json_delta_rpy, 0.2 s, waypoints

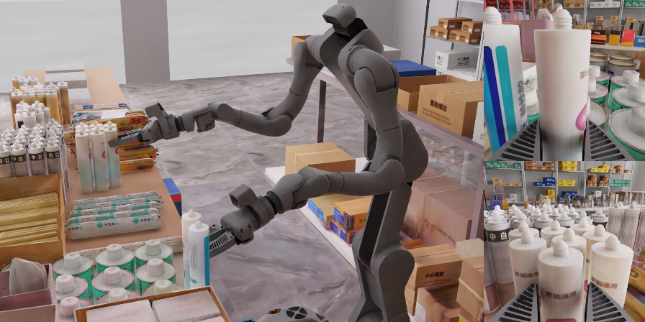R 759 -295 174, 91 -32 -27, -33 -94 0, 54. L 648 493 113, 91 31 -26, 32 -95 0, 47. Base. Camera 916 1750 825, -28 -90 -34, -95 30 0

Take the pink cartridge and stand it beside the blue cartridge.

{"right": {"position": {"x": 1.7, "y": -0.6, "z": -0.7}, "grip": 0.46}, "left": {"grip": 0.28}}
